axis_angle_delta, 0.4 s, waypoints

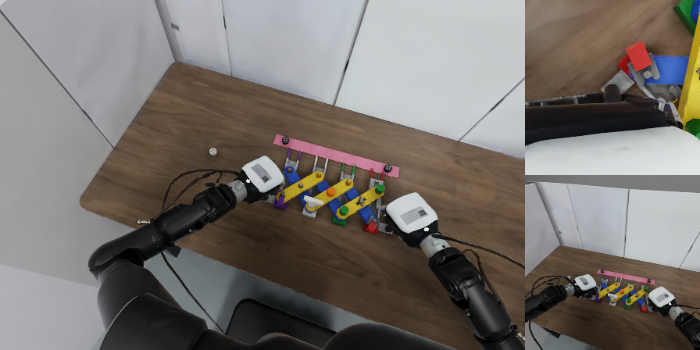R 384 -152 31, 0 0 -100, 67 74 0, 20, tips -45 139 167, -42 173 165, -39 122 101, -55 121 97, -76 122 92. L 367 189 31, 1 -1 -100, 73 -69 1, 19, tips 28 137 174, 26 173 173, 27 120 107, 46 120 106, 67 124 106. Camera 56 99 807, 42 13 -90, 31 -95 0

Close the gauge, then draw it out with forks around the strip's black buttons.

right position: -0.4 0.8 0.1; rotation: 0.53 -0.49 -0.69 0.6; gripper: 0.0
left position: 0.1 -0.8 0.3; rotation: -0.53 -0.85 -0.05 0.5; gripper: 0.0; thumb: 0.0 0.0 0.0; index: 0.0 0.0 0.0
